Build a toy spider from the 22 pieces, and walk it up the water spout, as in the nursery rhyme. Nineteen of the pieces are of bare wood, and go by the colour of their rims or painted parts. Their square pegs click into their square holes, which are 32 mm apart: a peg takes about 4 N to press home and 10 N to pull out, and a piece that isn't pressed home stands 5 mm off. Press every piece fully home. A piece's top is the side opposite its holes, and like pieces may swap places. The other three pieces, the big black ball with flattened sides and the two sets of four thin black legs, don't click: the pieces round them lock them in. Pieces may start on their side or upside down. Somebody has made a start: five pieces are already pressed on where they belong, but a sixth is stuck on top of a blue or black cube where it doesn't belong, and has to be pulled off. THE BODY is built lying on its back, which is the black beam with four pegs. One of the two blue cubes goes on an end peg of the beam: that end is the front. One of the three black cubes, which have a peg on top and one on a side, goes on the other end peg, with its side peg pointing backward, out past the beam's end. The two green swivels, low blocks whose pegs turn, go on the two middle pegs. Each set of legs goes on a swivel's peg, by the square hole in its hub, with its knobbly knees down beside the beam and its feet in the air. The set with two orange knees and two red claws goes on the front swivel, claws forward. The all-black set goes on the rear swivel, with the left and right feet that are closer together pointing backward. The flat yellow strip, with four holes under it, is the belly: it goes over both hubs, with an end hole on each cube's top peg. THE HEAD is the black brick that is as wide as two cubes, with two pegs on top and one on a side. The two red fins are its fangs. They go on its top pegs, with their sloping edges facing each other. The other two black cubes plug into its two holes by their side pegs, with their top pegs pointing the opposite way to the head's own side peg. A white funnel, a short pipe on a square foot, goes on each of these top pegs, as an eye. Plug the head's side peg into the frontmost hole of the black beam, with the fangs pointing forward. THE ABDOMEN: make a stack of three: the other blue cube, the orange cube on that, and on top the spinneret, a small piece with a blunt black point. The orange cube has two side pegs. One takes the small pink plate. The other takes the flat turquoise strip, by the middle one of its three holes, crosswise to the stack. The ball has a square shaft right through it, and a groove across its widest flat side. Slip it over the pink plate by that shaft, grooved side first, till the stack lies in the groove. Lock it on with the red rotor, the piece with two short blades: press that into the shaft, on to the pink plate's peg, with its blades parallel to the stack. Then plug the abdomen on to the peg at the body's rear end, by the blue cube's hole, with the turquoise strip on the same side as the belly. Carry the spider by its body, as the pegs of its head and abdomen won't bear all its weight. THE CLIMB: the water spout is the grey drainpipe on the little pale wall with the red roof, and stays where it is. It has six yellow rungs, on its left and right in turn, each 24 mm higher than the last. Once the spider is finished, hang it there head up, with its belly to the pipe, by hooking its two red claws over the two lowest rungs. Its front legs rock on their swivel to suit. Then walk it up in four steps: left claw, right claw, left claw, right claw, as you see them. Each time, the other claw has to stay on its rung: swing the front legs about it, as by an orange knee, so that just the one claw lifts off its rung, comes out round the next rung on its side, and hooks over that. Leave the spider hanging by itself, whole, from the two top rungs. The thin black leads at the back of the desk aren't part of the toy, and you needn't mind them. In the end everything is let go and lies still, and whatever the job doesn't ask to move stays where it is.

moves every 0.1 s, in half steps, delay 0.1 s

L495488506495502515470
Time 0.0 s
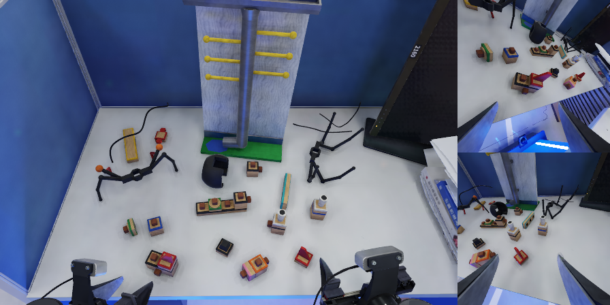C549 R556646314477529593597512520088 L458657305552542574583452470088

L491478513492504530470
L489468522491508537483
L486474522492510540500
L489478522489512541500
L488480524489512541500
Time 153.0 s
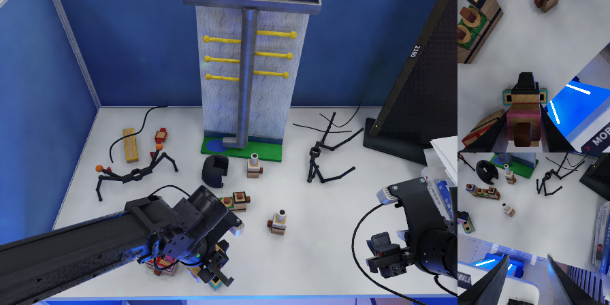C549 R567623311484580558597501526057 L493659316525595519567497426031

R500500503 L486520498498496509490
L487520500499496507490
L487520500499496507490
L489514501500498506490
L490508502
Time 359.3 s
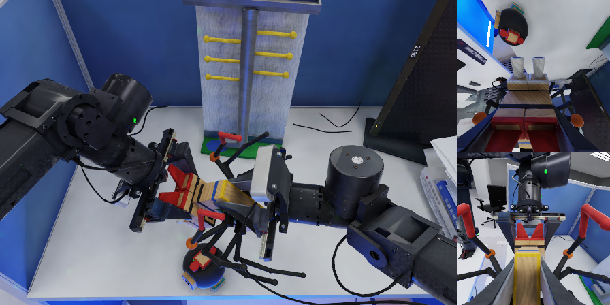C549 R496601319403511522521487597032 L489610323561579500521484596063

R500500500500500500490 L500500500500500500490
R500500500500500500490 L500500500500500500490
R497508500 L503496500
R499508502 L503496500
R500508500 L504494498
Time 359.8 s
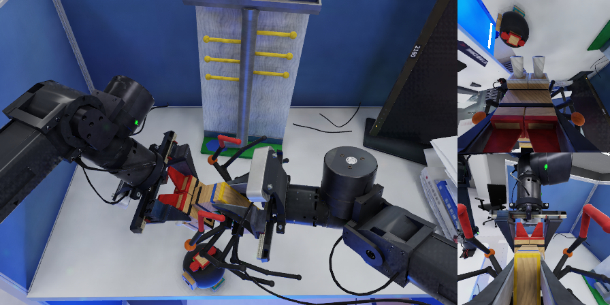C549 R496602319403512522521489597031 L488611323559580499521485597063

R500508500 L504496498
R520490486496492502490 L504496498501502498517
R542474473495484506490 L504494498501502498517
R562470469496482505490 L486482501502500501522
R570466474503484500490 L448486511503492515511
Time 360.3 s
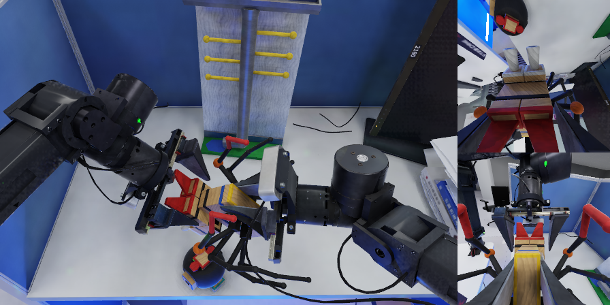C549 R501601317402512518517493598031 L492607322565576497524483596080

R550476482504488498490 L452496509501492517505
R547482488504492495490 L462524507499500526500
R559484493505494494490 L468544507502506534500
R565482492507498492490 L478572504504512541500
R559482487505496494490 L487590502506514545500
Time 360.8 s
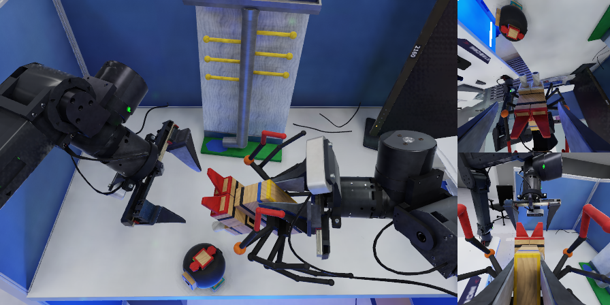C549 R515597317402516515514493599031 L488606322560580497528482594087

R540486481503494497490 L486578504504510538500
R538480477503496500490 L483578507507510538500
R546474474 L485584505512514542500
R535474478505496504490 L483570507508512536500
R533474471503496505490 L481570507510512538500
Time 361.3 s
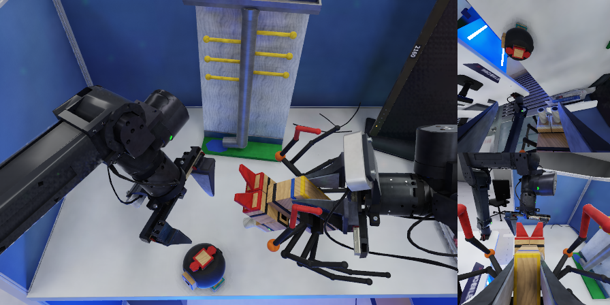C549 R527594316404520519518491598031 L492622320541591493546486587087

R540464466502498507490 L479580503513516540500
R545454460504500511490 L481592497513522546500
R538452456504500514490 L480586499516524546500
R520462464502496513490 L474556506512514535500
R504474474501492511490 L471548506512512532500
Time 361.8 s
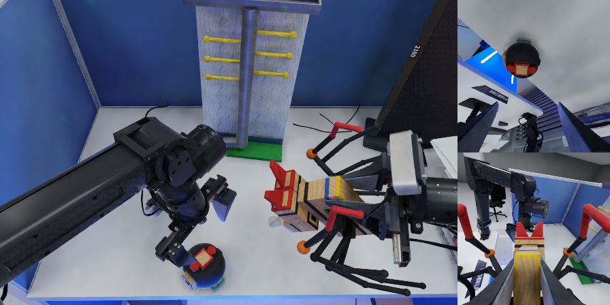C549 R536589312405519525523490597031 L494636317523597494562490578087

R499482480501492511490 L471550506512512535500
R496484483501494511490 L470554504511514536500
R496482483501494511490 L471538506511508528500
R497482485501494511490 L467530511509504523500
R497482485501494511490 L467530514509502521500
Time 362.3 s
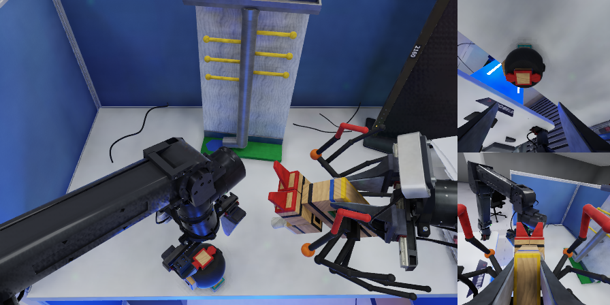C549 R536588311405518525523490597031 L495644315512599497570494571087

R496486489501494508490 L468530512509502521500
R497490492502496504490 L468530512507502522500
R498496496 L470528511507502522500
L467528511507502519500
L467526511507502519500
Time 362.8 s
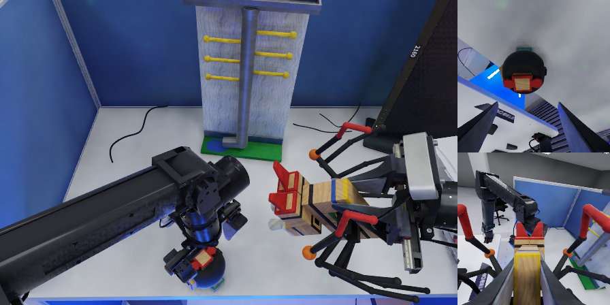C549 R536586309404514522521490597031 L495649314508600498572495569087

L468520512507500519500
L468514512507500519500
L467512514506498518500
L465512512506498518500
L465512512506498518500
L467510514507498517500
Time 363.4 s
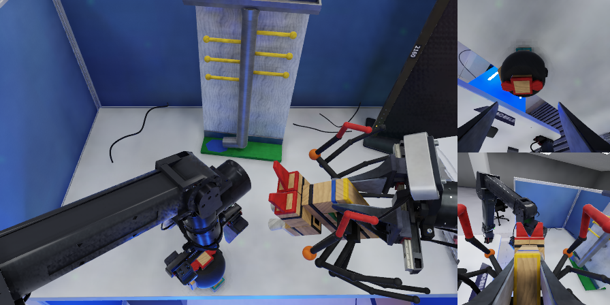C549 R536586309403514522521490597031 L494650315506600499573496568087

L472508511505498515500
L481504507502500510500
L489502504
L497500503
L500498503
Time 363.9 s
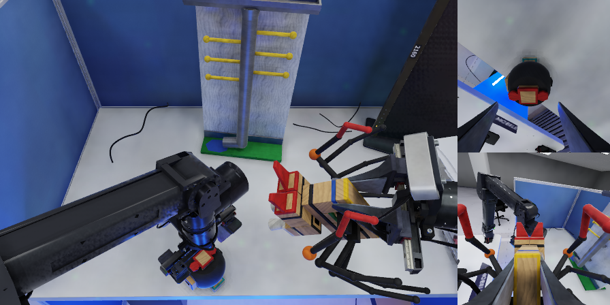C549 R536586309403514522521490597031 L491651316500600500573500568087

hold
hold
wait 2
L499516502503498500500
L496528502
L499522502
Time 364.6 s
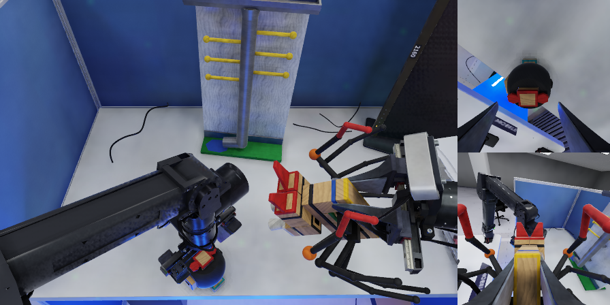C549 R536586309403514522521490597031 L490654316499600501573500568087

L502516504
L502518504
L500518503
L500516503
L500512503
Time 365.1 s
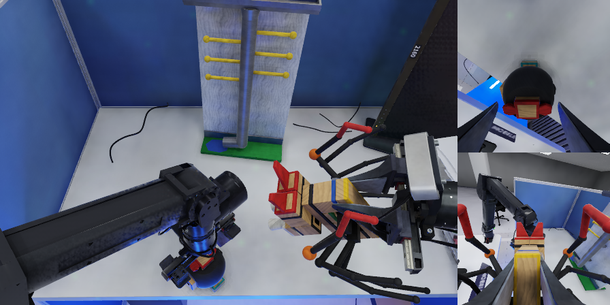C549 R536586309403514522521490597031 L490658316500600501573499568087

L500512503
L500516503
L499518502
L500512503
L499506504
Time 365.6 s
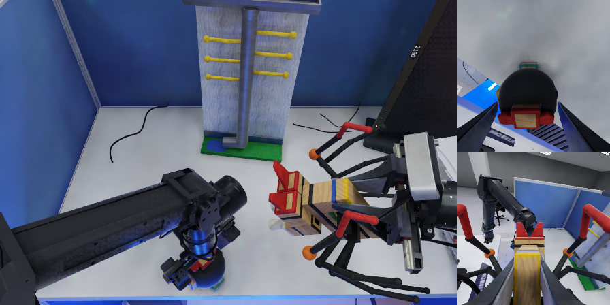C549 R536586309403514522521490597031 L490661316500600501573499568087

L499502502
L499502502500498500460
L499502502500498500460
L499502502500500500460
L499502502500500500460
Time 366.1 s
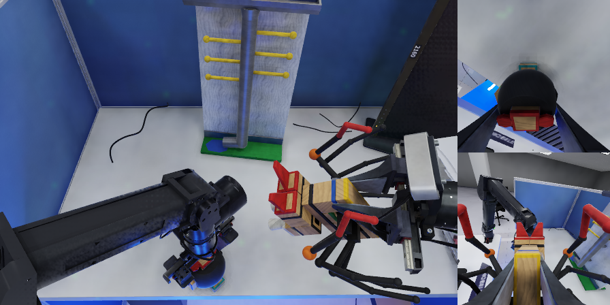C549 R536586309403514522521490597031 L490661316500600502573499569076

L500500500500500500460
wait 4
L500478500
L500454500
L504440498505512488490
L510438495507524477490
